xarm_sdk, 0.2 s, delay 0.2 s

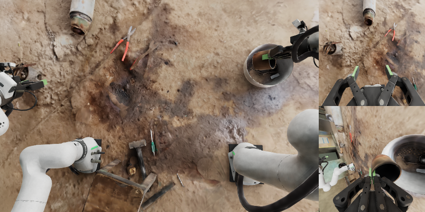R 476 -521 224, 0 75 -66, 0 -66 -75, 7. L 346 523 390, 47 -1 -88, 0 -100 1, 90. Camera 149 -197 1122, 11 18 -98, 2 -98 -18
right.set_servo_cartesian([476.5, -520.8, 223.8, -131.3, -0.2, 0.0])
right.set_gripper_position(65)
left.set_servo_cartesian([346.0, 522.5, 389.7, 179.4, -28.0, 0.1])
left.set_gripper_position(844)

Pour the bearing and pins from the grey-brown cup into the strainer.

right.set_servo_cartesian([476.9, -505.9, 228.5, -128.9, -0.1, 0.0])
right.set_gripper_position(0)
left.set_servo_cartesian([351.5, 502.1, 384.9, 175.9, -26.6, -0.6])
